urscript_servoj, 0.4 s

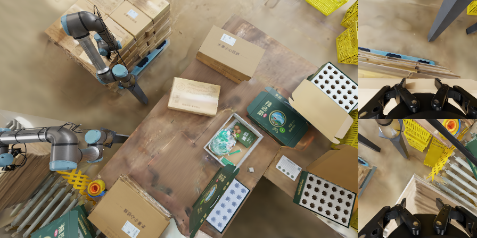R joints -69 -100 103 -100 -89 9, -369 -596 471, -11 -7 -99, 22 -98 5, 87. L joints -147 -59 136 -167 -90 -45, -332 569 42, 0 0 -100, -19 -98 0, 87. Camera 689 -138 1547, -5 16 -99, 95 30 0
servoj([-1.2019, -1.7469, 1.7989, -1.7470, -1.5493, 0.1563]) # right
rq_move(1) # right
servoj([-2.5645, -1.0383, 2.3799, -2.9082, -1.5783, -0.7916]) # left
rq_move(3) # left

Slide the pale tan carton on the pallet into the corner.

rq_move(2) # right
servoj([-2.3862, -0.9405, 2.0925, -2.7273, -1.5736, -0.5524]) # left
rq_move(0) # left
